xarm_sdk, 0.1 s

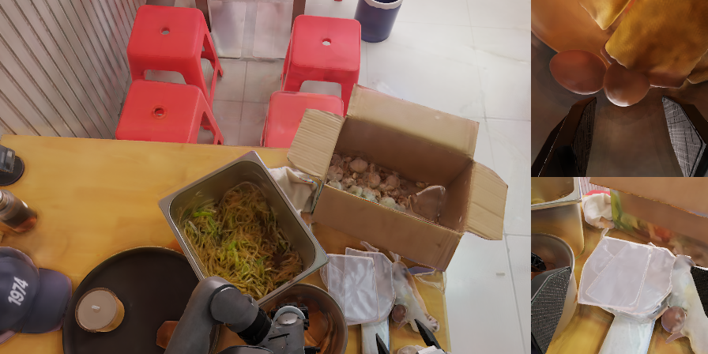R 167 -279 169, 89 37 -26, 37 -93 -5, 82. L 210 -70 56, 40 -7 -92, -13 98 -13, 45. Camera 56 -10 1092, 42 1 -91, 6 -100 1
right.set_servo_cartesian([166.7, -279.1, 168.8, -168.8, -74.6, 11.0])
right.set_gripper_position(850)
left.set_servo_cartesian([209.9, -70.0, 55.7, -172.0, 22.3, -169.2])
left.set_gripper_position(470)

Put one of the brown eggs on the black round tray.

right.set_servo_cartesian([166.7, -279.0, 168.9, -168.8, -74.6, 11.0])
left.set_servo_cartesian([209.2, -69.9, 51.6, -173.2, 22.4, -178.0])
left.set_gripper_position(435)
